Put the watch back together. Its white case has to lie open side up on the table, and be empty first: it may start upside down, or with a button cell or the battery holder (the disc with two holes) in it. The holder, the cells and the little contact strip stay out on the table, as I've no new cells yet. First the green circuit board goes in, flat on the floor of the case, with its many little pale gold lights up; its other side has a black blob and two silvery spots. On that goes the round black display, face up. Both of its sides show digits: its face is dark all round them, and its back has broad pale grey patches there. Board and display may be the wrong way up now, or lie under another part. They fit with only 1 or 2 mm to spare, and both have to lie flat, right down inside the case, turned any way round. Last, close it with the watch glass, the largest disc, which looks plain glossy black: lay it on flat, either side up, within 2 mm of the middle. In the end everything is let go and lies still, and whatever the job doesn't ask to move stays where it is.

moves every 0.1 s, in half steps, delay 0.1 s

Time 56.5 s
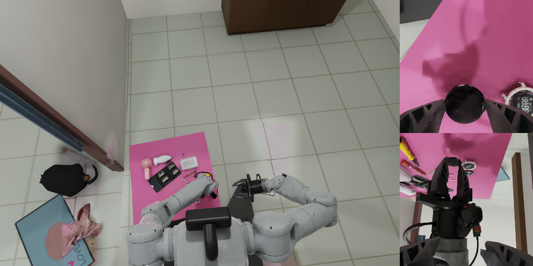C566 R540826305410542493507499400044e613732272 L501869309500600500434500425036e443767264

L413508434e412500446
L425504437e423496453
L471498468e464496477
L500496492
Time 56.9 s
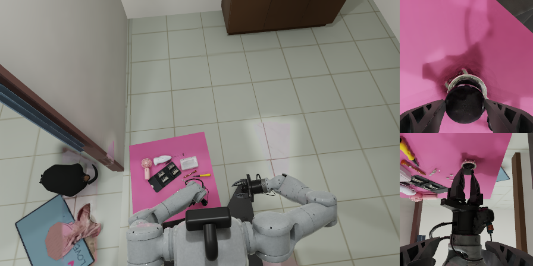C566 R540826305410542493507499400044e613732272 L487870299500600500435500424036e433767258

L504500499
L500500498
L500500498
hold
L500504498
L501508496
L501512496
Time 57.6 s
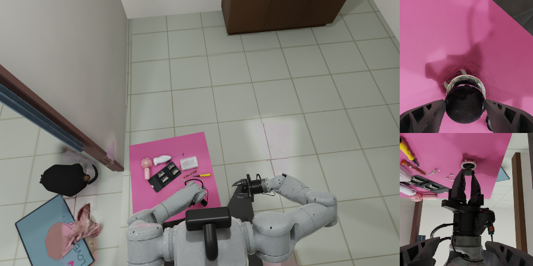C566 R540826305410542493507499400044e613732272 L488871299500600500435500424036e432767257

L503512497
L501512496
L501512496
L500508498
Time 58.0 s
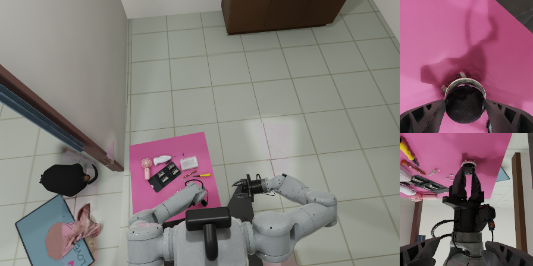C566 R540826305410542493507499400044e613732272 L488873299500600500435500424036e433767257

L500506498
L502508499
L502506499
hold
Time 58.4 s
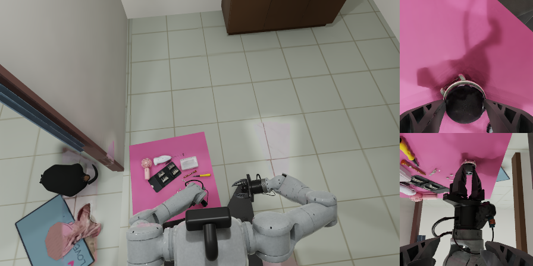C566 R540826305410542493507499400044e613732272 L488874299500600500435500424036e434768257

hold
hold
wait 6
L502500500500500500514
L502500500500500500513
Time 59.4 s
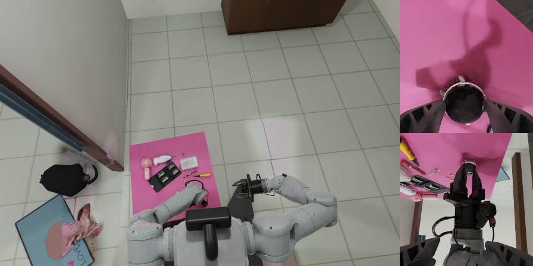C566 R540826305410542493507499400044e613732272 L488874298500600500435500424038e434768257

L500500500500500500508
hold
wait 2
L497476503
L495450505
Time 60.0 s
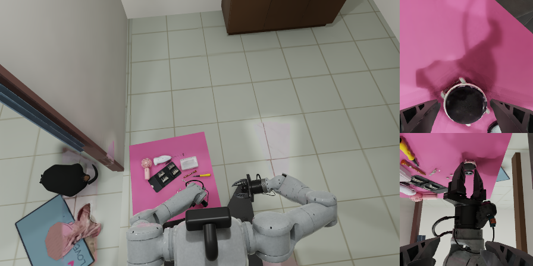C566 R540826305410542493507499400044e613732272 L488873298500600499434499425048e433767257

L491432512
L487424520
L491450519
L499480512
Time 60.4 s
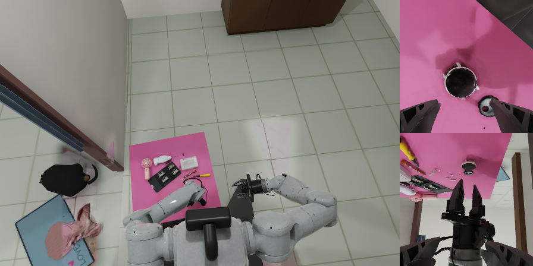C566 R540826305410542493507499400044e613732272 L486861300500600500434500425048e427766257

L501496504
hold
hold
hold
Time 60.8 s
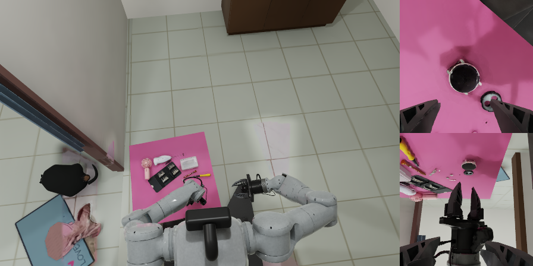C566 R540826305410542493507499400044e613732272 L486861300500600500434500425048e427765257

hold
hold
hold
hold
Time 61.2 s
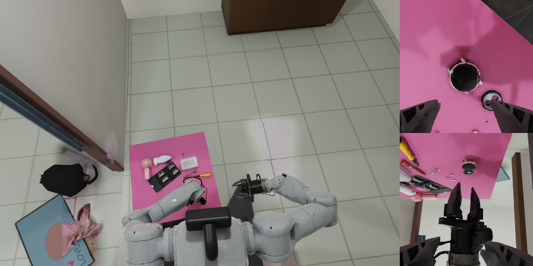C566 R540826305410542493507499400044e613732272 L486861300500600500434500424048e427765257

hold
hold
hold
hold
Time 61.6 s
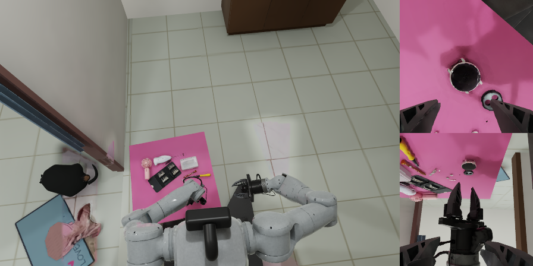C566 R540826305410542493507499400044e613732272 L486861300500600500434500424048e427765257

hold
hold
hold
hold
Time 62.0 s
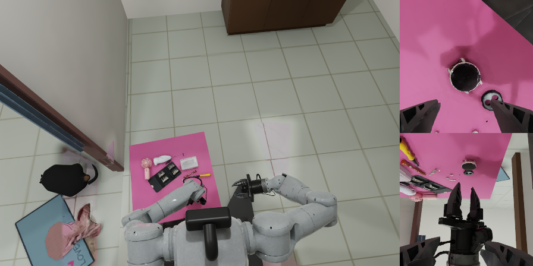C566 R540826305410542493507499400044e613732272 L486861300500600500434500424048e427765257

done
